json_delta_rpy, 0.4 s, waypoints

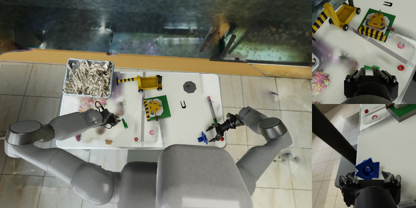R 298 -322 54, -36 60 -71, 91 6 -41, 87. L 367 290 130, 26 -33 -91, -79 -62 0, 23. Camera 70 47 1388, 32 0 -95, 5 -100 1

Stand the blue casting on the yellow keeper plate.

{"right": {"position": {"x": 1.3, "y": 2.3, "z": -5.1}, "rotation": {"roll": 0.2, "pitch": 0.2, "yaw": 0.4}, "grip": 0.99}, "left": {"position": {"x": 0.1, "y": 0.0, "z": 0.1}}}
